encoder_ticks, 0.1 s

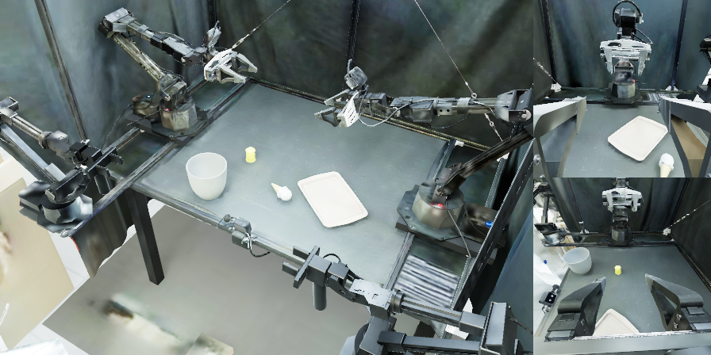R joints 1 -32 51 0 -3 -1, 0 -88 277, 0 95 -30, 100 1 2, 65. L joints 2 -55 69 2 -16 -3, 8 170 311, 1 -100 3, -100 -1 2, 65. Camera -1071 -511 1033, 65 37 -67, 50 -87 0
2054,1680,2631,2046,2018,2039,65,2071,1426,2828,2074,1870,2016,65

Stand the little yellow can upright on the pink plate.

2061,1844,2459,2053,2132,2038,65,2071,1426,2828,2074,1870,2016,65
